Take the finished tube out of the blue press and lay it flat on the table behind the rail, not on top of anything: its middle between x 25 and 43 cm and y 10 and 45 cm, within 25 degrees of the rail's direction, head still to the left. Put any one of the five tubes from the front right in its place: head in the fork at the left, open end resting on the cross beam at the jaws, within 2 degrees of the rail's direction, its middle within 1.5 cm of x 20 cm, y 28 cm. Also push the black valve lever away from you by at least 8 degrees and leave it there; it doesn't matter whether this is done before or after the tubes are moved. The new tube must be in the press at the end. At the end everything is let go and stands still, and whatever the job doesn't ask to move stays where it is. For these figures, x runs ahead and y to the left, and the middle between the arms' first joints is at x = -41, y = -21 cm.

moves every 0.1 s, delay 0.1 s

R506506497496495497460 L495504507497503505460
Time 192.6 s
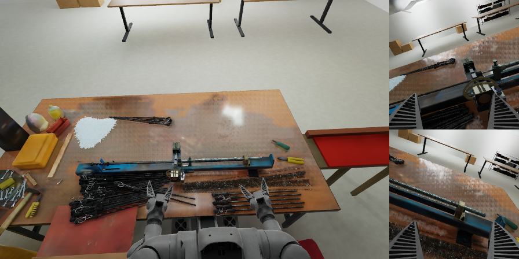C550 R578762372497538592594470516119e561721211 L446758369497535593595530492119e399695229

R512512494493490494460 L490507515493506509460
R515513494492487493460 L490510519491508512460
R515514494491486493460 L490510521491509513460e491511522
R516516493490486492460 L489510522491509513464e489510528
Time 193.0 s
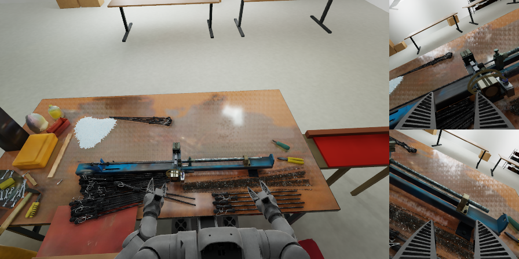C550 R584767370488548587588464532055e569727213 L442761375499544590589541481055e396695234

R517516494490486492479 L485509523491508513488
R517516494490486492495 L487509523491508514500
R517516494490486492500 L487509523491509514500
R517516493490486492500 L487508524491509514500
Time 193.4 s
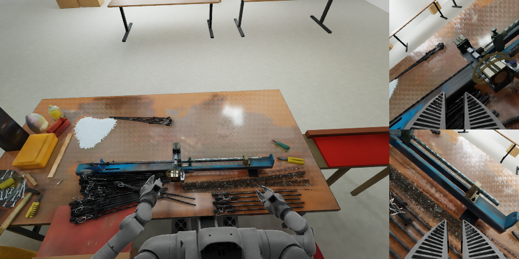C550 R591774366478562576575461553023e588734221 L436765383500556583578552465029e390695247

R518516493490485492500 L486510523490509514500
R518516493490485491500 L487509523490509514500
R518515494491485491500 L487510523490509513500
R518515493491485491500 L487510522491508513500
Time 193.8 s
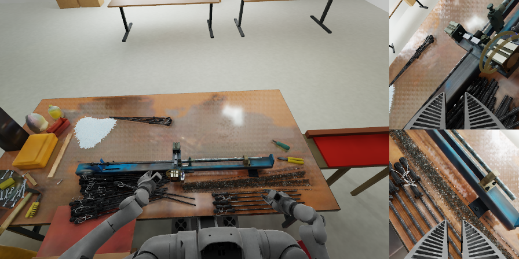C550 R597780364473573563560462570023e604734228 L431768391498566575564558450029e387688264

R519516493490485492500e549473520 L484509523491508515500
R519516493490485491500e549466521 L484509523491509515500
R519518490489485491500 L485508524491509514500
R518518489489485491500 L482495535493509515500e502515542
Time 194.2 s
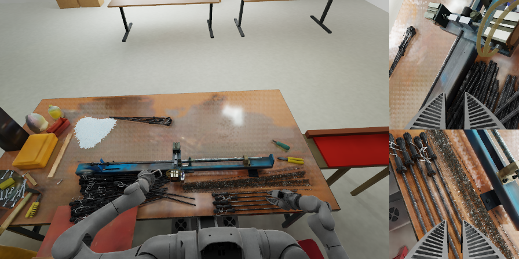C550 R605787361472585545537466587023e623724238 L426778396494578562546558433029e388681281

R519516491489485491500e533468527 L478487547493511517500e502519550
R520516492490485491500e532464529 L476487551491512520500e503523558
R518519489489485492500 L474486556490513522500e506526564
R516521490489487493500 L475485556489514523500e509524566
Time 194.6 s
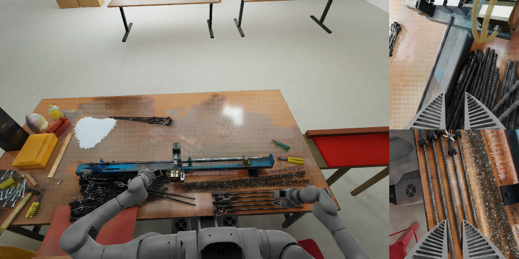C550 R613794357475593527515476596023e635713249 L421783399491582556535555424029e388686289

R514520493491490494500e515481528 L479483555490514523500e512519564
R511518493492492495500e511483523 L483481550491513521500e513512558
R507513494494495497500 L487478542494510517500e512504546
R504511496496497499500 L491476535498507512500e509498533
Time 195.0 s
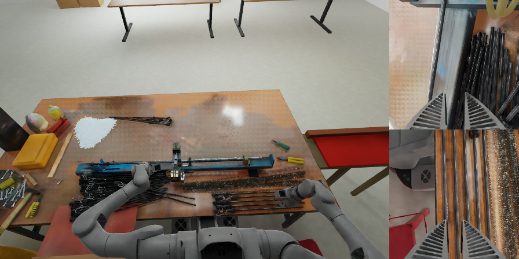C550 R618801355480597514501486599023e640707259 L414786409481587546516549414029e389693302

R502511496497498500500 L496480526501504506500
R501510497497499500500 L497493513499503504500
R501508499 L498500507498502503500
R501506500498500500500 L498500506499502502500
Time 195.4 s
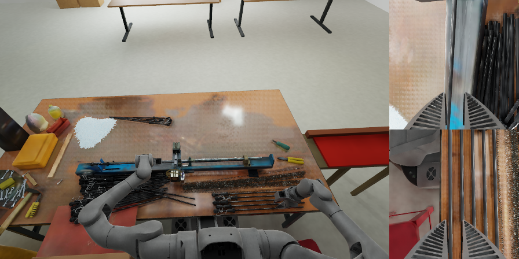C550 R620805354481598509499491600023e641706262 L412781416476586545506548412029e392693311

R501505499 L498501505499502502500
R501505499499499500500 L497501504499501503500e502493507
R500506499498499500500 L497501504499501503500e502492509
R500505500 L497492509
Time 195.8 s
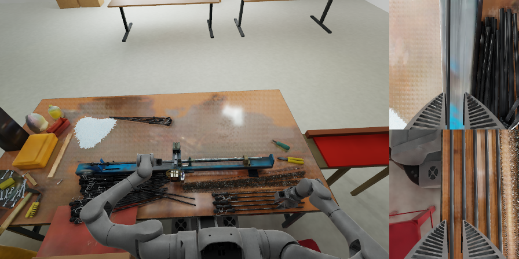C550 R620807353481598507499492600023e641706264 L411784417474587543503545411029e392693313

R500502501 L498495505
hold
hold
hold
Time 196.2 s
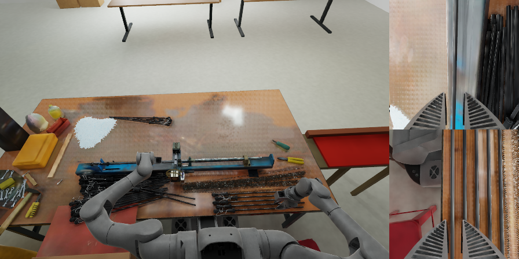C550 R621808353482598506498494600023e641705265 L410781419473586544503546411029e393691314

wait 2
R499508499 L498509505499501500500
R499515498500499500500 L496518509
R500515499 L495520509
R501514500 L496519507
R501511500 L497516506
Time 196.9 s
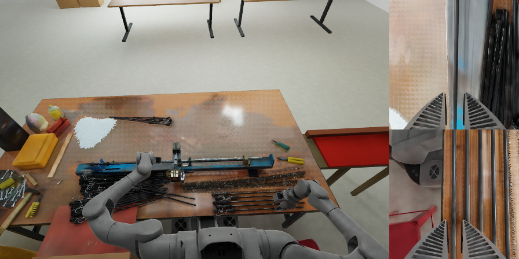C550 R620813353481598506497494600023e641706266 L409787422473586544502546411029e394694316

R500509500 L497514504
R500507501e499506500 L498511503e502498505
R500505501e498507499 L498510502e502496505
R502501504501500499495 L497500507
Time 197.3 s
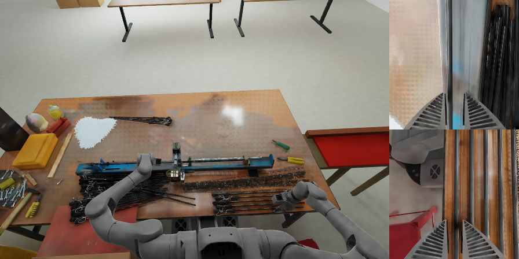C550 R619817353481598505497494600023e641706267 L408793423474587543501545411029e395695318

R502502501501500499495 L497500505
R502502499500500499493 L499502502
R502502499500500500495 L499502500
R502501500500500500484 L500502500500500500471
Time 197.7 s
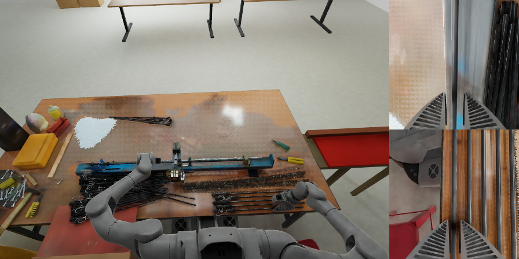C550 R620817353481598506497493600016e641707267 L407793425474586544502546411029e395695319

R501501500500500500487 L500501499500500500471
R500500500500500499493 L500501499499500500489
R500500500500500499493 L500501499499500500493
R501500500500500500493 L500501499500500500493
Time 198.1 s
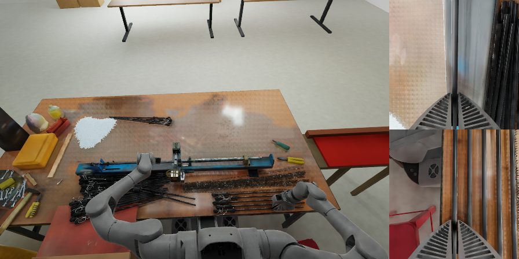C550 R620818353481598506497493600007e641707267 L407793425474586544502545411008e395695319

R502500500 L500501499500500500493
R501486500501500500493 L498489498
R500472500502500500493 L497478498
R498458503504500499493 L494464506
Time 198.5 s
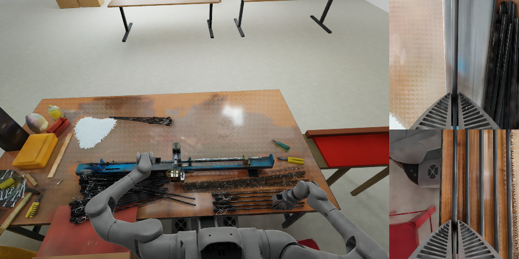C550 R620816354481598507497493600007e641707266 L407793425474586543501545411008e395694319

R495451505505501499493 L491458513
R491458510506501500493 L490471524503500500493
R489468513506500500493 L490489530503499500493
R488471516507500500493e502490497 L493499531502499500493e509498517
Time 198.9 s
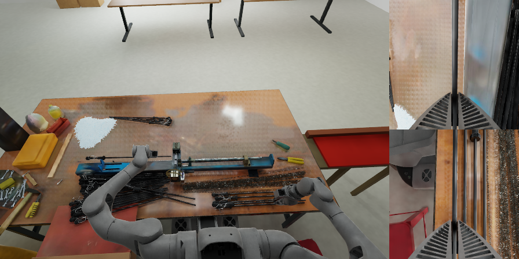C550 R616797357481597515497484599007e640708260 L403780431473586544502546411008e395689319

R492480511504501500493e503488499 L497499521e506495512
R491486506503500499493 L497495523503500499493
R489477513505500499493 L495499527503500499493
R487470518507500500493 L494503529502500500493
